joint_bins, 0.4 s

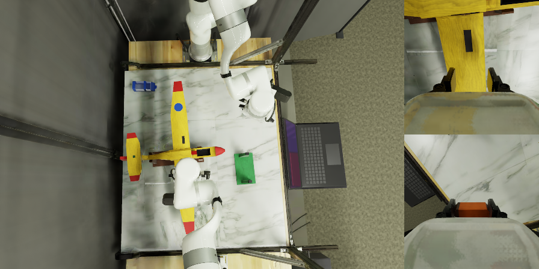R joints 25 0 -61 9 63 228, -221 -127 209, -13 -7 -99, 87 -49 -7, 54. L joints 9 -5 -53 4 61 189, 76 120 183, 6 6 -100, -100 3 -6, 47. Camera 16 134 1284, -1 -17 -98, -100 3 0

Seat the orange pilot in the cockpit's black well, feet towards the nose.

128 128 128 128 128 128 39 94 125 101 162 144 123 131
